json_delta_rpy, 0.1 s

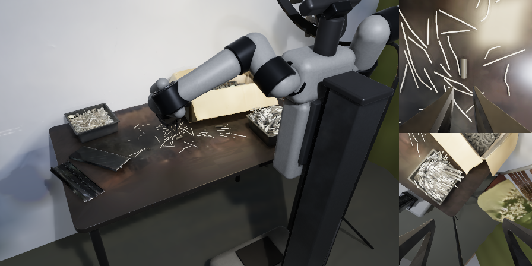R 281 -243 448, 31 1 -95, 64 -74 20, 89. L 428 272 58, 4 -28 -96, -99 -14 0, 24. Camera -582 678 814, 72 -38 -58, -46 -89 0

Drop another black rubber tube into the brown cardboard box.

{"left": {"position": {"x": -0.4, "y": -3.2, "z": -7.3}, "rotation": {"roll": 0.2, "pitch": -0.1, "yaw": 0.0}}}
